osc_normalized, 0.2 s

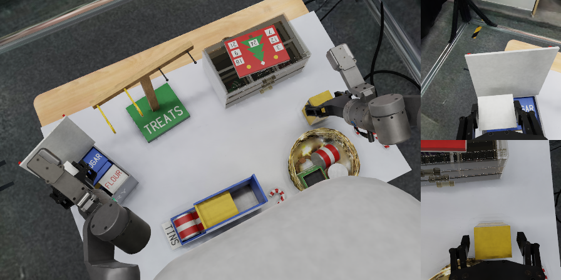R 320 -365 86, 50 -2 -86, -3 -100 1, 72. L 390 227 177, 68 34 -66, 43 -90 -1, 52. Camera 123 31 1012, 24 -12 -96, -44 -90 0

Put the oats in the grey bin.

[0.000, 0.000, 0.000, 0.000, 0.000, 0.000, -0.99, 0.015, 0.001, -0.025, -0.020, 0.045, -0.001, 0.69]
